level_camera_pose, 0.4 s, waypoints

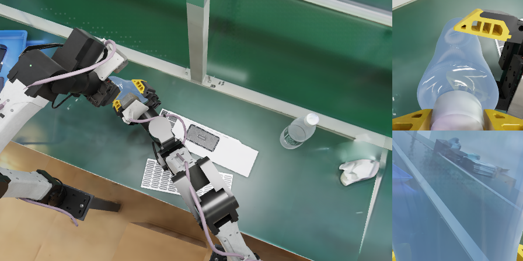R -198 886 365, -63 -7 78, 74 -34 57, 62. L -224 777 331, 22 93 28, 75 2 -66, 31. Camera 1031, 0 96 27, 100 0 0
R450722341437493578574466557062 L444694333522593528575502434031

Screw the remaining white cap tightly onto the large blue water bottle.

R451722341438493578575466557052 L444696333521594528528522407021
